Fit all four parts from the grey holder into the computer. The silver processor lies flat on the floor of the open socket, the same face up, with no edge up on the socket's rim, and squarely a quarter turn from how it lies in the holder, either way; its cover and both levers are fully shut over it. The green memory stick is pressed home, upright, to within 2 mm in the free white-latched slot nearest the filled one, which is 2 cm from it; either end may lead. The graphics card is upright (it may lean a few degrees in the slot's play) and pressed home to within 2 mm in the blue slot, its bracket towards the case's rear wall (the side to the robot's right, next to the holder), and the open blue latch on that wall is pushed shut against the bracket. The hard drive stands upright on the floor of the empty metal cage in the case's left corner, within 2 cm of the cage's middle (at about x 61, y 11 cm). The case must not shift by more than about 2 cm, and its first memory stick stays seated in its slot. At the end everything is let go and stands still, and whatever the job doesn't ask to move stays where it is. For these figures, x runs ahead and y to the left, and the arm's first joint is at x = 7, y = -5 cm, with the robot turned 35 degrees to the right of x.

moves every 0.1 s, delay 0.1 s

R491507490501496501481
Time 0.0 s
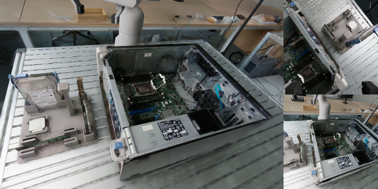C548 R479541345500600499403500525079e506459456

R482513480503492501482
R476518472504490501500
R476515472504490501506
R479513476503491501500
R479514477504491501500
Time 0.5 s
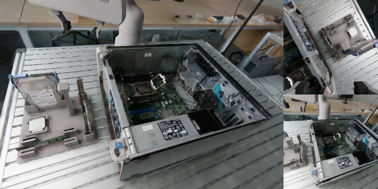C548 R470548334498600504401498510058e501453440

R477516475504490501500
R477515474504490501500
R478514475504491500500
R478514475504491500500
R478515474504491500500
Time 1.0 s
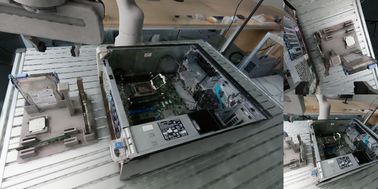C548 R459556322496599511400496492058e495452419

R478515475504491500500
R478516476504490500500
R478517477504490500500
R478518477504491500500
R479521480504492500500
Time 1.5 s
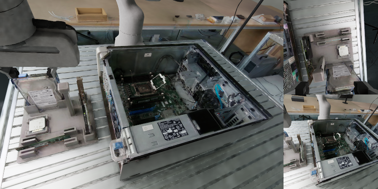C548 R449565309493598517403497475058e489456399

R481524483504493500500
R482527485503493500500
R484529489502494500500
R486532494502496500500
R488533497502497500500
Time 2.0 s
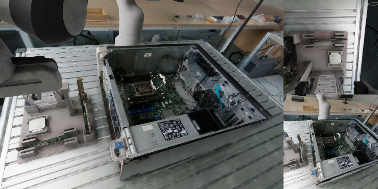C548 R439581302491597522407500462058e484465383

R491534499
R493533502500498500500
R495531505
R496520503
R497515503
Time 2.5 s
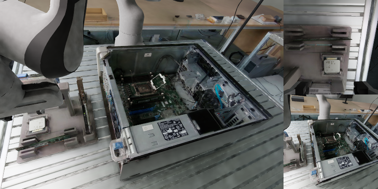C548 R436596303491597522408500460058e480470375

R498514503
R498517504
R498515503
R498509501
R498507501
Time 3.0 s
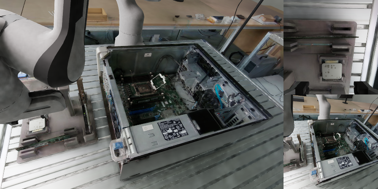C548 R436603305491597522408500460058e479474372

R498508502
R498509502
R499508501
R499507501
R499504501
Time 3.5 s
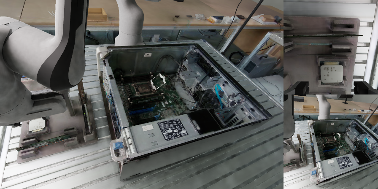C548 R435606306491597522408500460058e478475371

R499502500
hold
hold
R498507502
R497513504
R497516504
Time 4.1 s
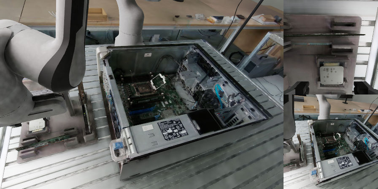C548 R435608306491597522408500460058e478476370

R498512503
R499505501
R499504501500499500500
R499506501
R499509502
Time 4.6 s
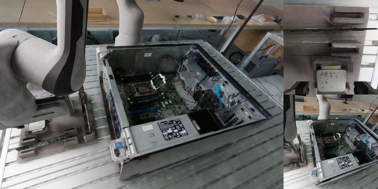C548 R434613307490597522409500459058e476478368

R499507501
R499505501
R499504501
R499503501
R499502500
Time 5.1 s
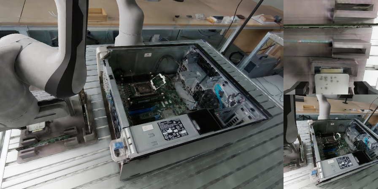C548 R434616308491597522409500459058e476479367

hold
hold
R500500500501500500495
R500500500501500500495
R500500499500500500491
R500501499500500500491
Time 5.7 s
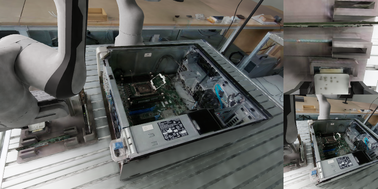C548 R434616308491597523409501459050e476480367

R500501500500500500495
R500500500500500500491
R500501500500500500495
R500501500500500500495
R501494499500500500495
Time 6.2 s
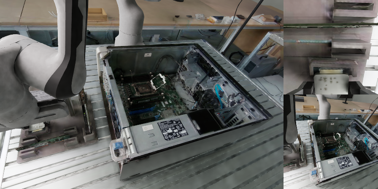C548 R434616308490597522409500459042e476479368

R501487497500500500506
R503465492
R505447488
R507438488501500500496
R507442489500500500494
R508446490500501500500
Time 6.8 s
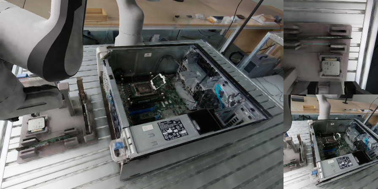C548 R436595303490597522409500459028e480471375

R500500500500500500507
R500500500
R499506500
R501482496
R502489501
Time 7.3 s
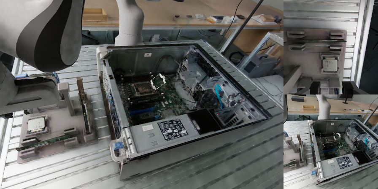C548 R437587300489597522409499459028e481469378

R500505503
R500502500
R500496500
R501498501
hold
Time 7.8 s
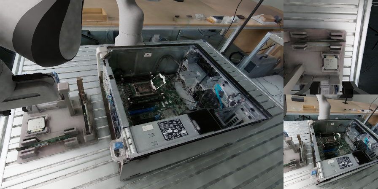C548 R437586301489597522409499459028e482468379

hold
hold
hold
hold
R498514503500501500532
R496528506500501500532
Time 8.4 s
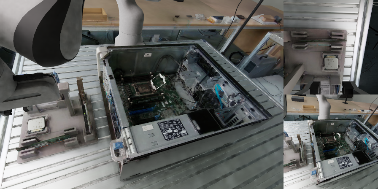C548 R437587301490597522409500459035e481468378

R496534508500501500518
R497519505
R498510503
R498510503
R498516504
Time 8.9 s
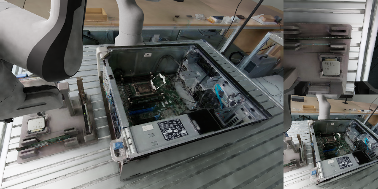C548 R436598304490597522408500460060e479472374

R498514503
R499508502
R499506502
R499507502
R498508502
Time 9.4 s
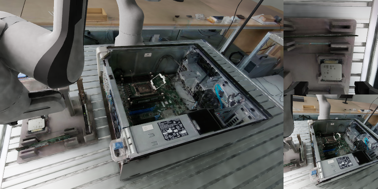C548 R435604305490597522408500460060e478474372

R499507502
R499505502
R499503501
hold
hold
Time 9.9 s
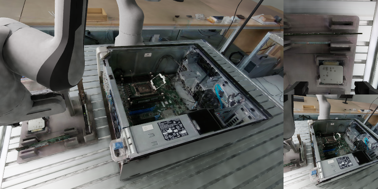C548 R435607306490597522408500460060e477475371

hold
hold
R499507501
R499513503
R499515503
R499511502
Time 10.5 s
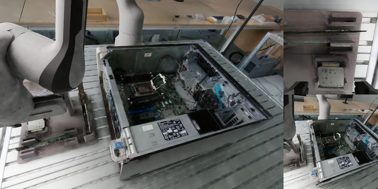C548 R434610307490597522408500460060e477477370

R500504501
R500504501
R499506502
R499508502
R499506502
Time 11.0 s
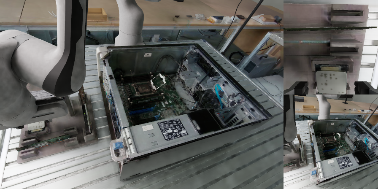C548 R434614307490597522408500460060e476478368

R500504501
R500503501
R500503501
hold
hold
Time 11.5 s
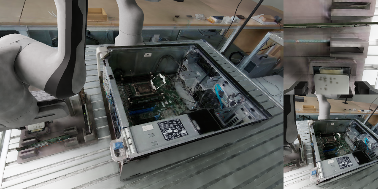C548 R434616308490597522408500460060e476480367

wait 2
R500499500498500503500
R500499500497500507500
R501500501498499506500
R502500501
hold
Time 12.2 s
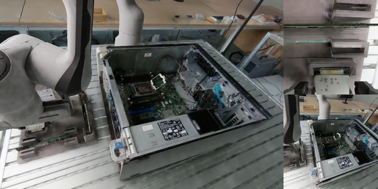C548 R434616308483597519409493459060e478479367

hold
hold
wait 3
R501500500500500500495
R501500500500500500495
R500500500500500500491
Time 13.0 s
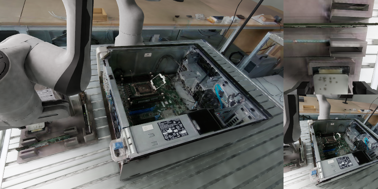C548 R434615308483597519409492459054e478479367

R500500500500501500491
R500500500500501500491
R500500500500500500491
R500500500500500500495
R500500500500500500495
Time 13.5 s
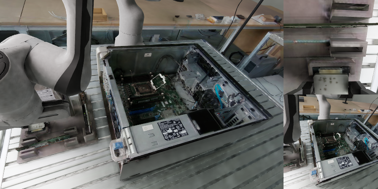C548 R434615308484597519409493460043e478479367

R500500500500500500495
R500500500500500500506
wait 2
R501494499
R502488498
R504472494
R505460492501500498500
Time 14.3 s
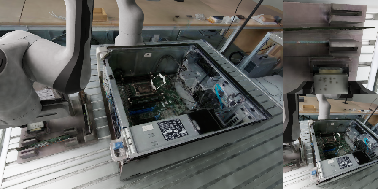C548 R434612307483597519409492460043e479477369

R506449489
R505445488501500497500
R506446488501501497500
R507446488501501497500
R514448493500505498500
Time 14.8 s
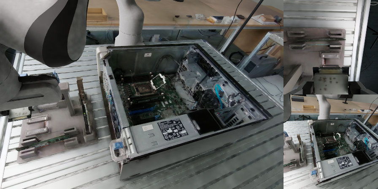C548 R437585301487597521408496461043e483466380

R522450498500509499500
R530464507499513500500
R531476510499515501500
R531490516499515501500
R530493516498516501500
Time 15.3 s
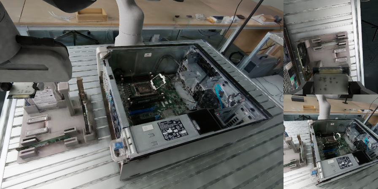C548 R450565303492597522402496481043e489459392

R531496517498516502500
R530499518498516502500
R530502517498516502500
R530501517498516502500
R530500518498516502500
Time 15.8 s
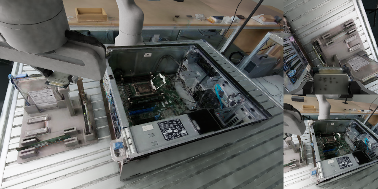C548 R465563312495598521401493511043e493455403

R531500518498515502500
R530501518498515501500
R530501517498516501500
R530500517498516502500
R530500517499516502500
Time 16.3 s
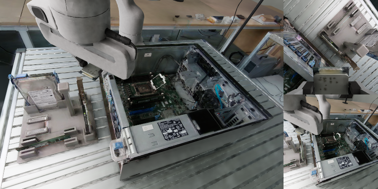C548 R481563322498598519409491540043e497452414

R531500518499516502500
R530501517499516501500
R530501518499516501500
R530502518499516501500
R530503517499516502500
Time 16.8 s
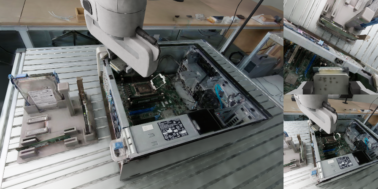C548 R497563331501598519425489566043e500452425

R530505517499516502500
R529508518500515502500
R528511518500515501500
R526516517501513501500
R524520516501512502500
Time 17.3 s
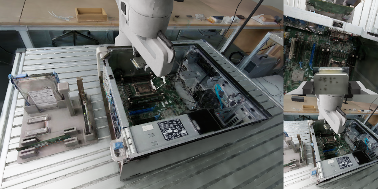C548 R512567341503598519447486584043e502452431

R522522514501511502500
R517527511501508502500
R512532510502506501500
R509533508502505501500
R507533508501503502500
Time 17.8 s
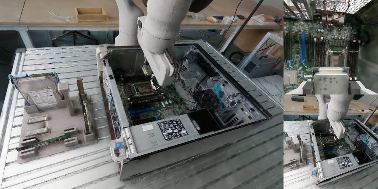C548 R520581349503598522462481591043e504452425

R505532510501502503500
R503534511501502503500
R500530510499501503500
R499524509498500504500
R497518510498500504500
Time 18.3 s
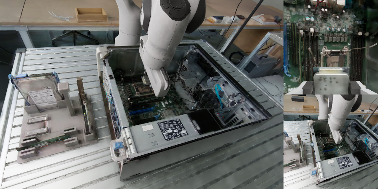C548 R522596354499597523466478591043e505453410

R499510505
R499508503
R499508503500500502500
R499511505
R499510504499500502500
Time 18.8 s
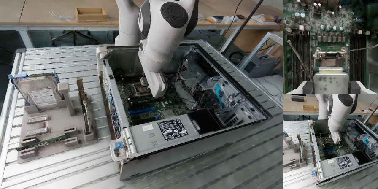C548 R521602358495597522467478592043e505454405

R498507503
R498506503499500501500
R499507503499500501500
R499508503
R499505502
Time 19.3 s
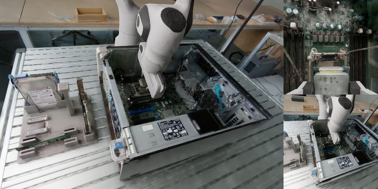C548 R520605360493598521467478592042e505455402

hold
hold
hold
hold
hold
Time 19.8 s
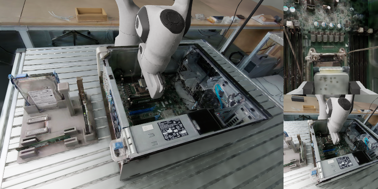C548 R520606360493598521467478592042e504455400

hold
hold
hold
hold
hold
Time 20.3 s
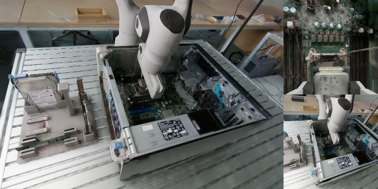C548 R520606360493598520467478592042e504456400

R501504500500500501509
R501508501
R501510502
R500509501
R500504500
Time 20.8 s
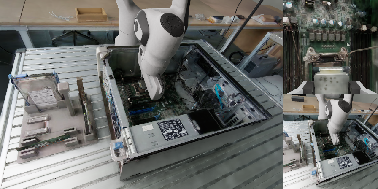C548 R520609361492598520467478592043e504457396

R501503500
R501504500
R501505500
R501505500
R502503499
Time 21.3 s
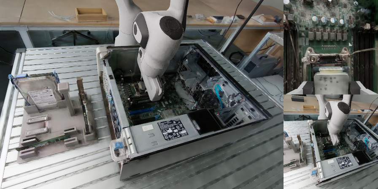C548 R520611361492598520467478592043e504458394

R502502498
R502502498
R501502499
R501503500
R500503500
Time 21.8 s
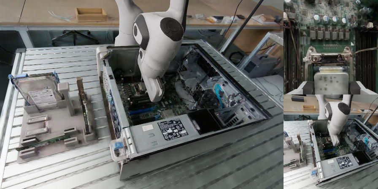C548 R521611360492598520467478592043e504458392

R501503500
R501503500
R501502500
R501502500
R501502500
R501502500
R501502500
R501502500
R501502500500500499514
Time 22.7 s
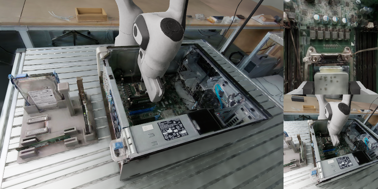C548 R521611360492598520467478592043e504458392

R501502500500500499509
R501502500500500499507
R501503498
R501503498
R501503498
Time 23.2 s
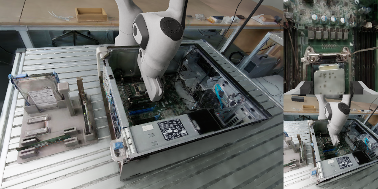C548 R520611361492598520467478592048e504458393

R501501499
R501499500
R501495500
R500491501
R501488501
R503487501
R508489496495500498500
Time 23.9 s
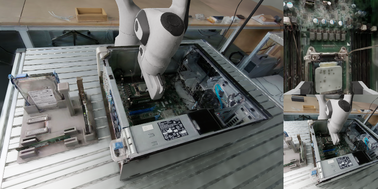C548 R521608361492598520467479592048e504456398

R511490492490500496500
R509495495490500496500
R507499498494500498500
R506500496495500498500
R506500495494500498500
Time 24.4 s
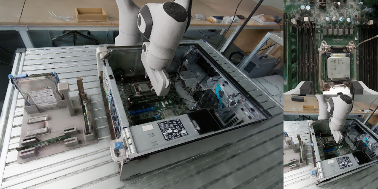C548 R525604357497600507466493594048e506455403

R504501498495500498500
R502502501
R500501501
hold
hold
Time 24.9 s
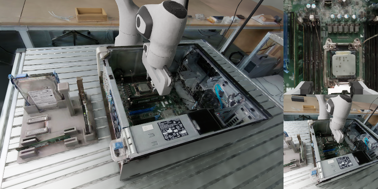C548 R527604357499600501466499594048e505455401

R490511499501500500460
R480522499502500501460
R483520499502500500465
R495509500499500499487
R503500502496500499500
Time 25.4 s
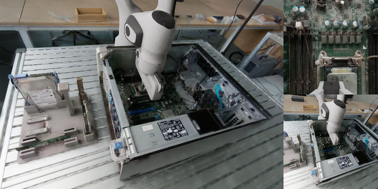C548 R521611356499600503466497594000e504459391

R500503506497500500500
R498506505
R499505500
R500503499
R500502500
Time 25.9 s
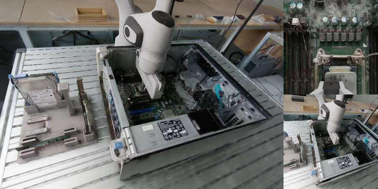C548 R521612358500600500466500594000e508460390

R500502500
R500502500
R500502500
R501502501
R502502501
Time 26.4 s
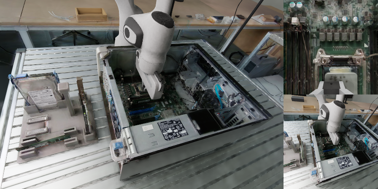C548 R521613357500600500466500594000e508460389

R502502501
R502501500
hold
hold
R503494499
R505488497
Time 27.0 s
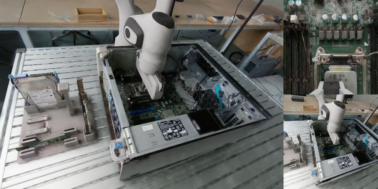C548 R522613358500600500466500594000e508460390

R511479496e493485534
R515474497e498484543
R514483502e502489531
R504492502
R494503501
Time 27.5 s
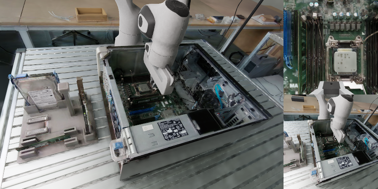C548 R528604356499600500466500594000e506455403

R497503500
hold
hold
hold
hold
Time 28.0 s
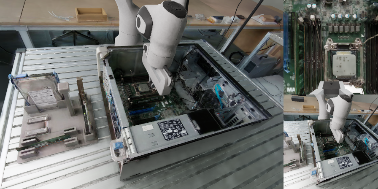C548 R527605356500600500466500594000e506455403

R515488505503500501500
R529477511506500502500
R539476513505500501500
R535486512503500500500
R525499510
R523504508
